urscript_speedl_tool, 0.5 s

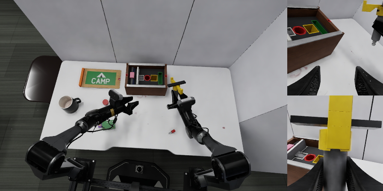R 167 780 338, -30 11 95, 95 5 30, 25. L -52 799 293, 76 40 51, 65 -42 -64, 45. Camera 996, 0 93 38, 100 0 0

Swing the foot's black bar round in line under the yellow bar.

speedl(in_tool([-0.031, -0.039, -0.008, 0.36, 0.00, -1.16]), a=5) # right
rq_move(255) # right
speedl(in_tool([-0.072, 0.126, -0.076, -0.47, 0.11, -0.16]), a=5) # left
rq_move(137) # left
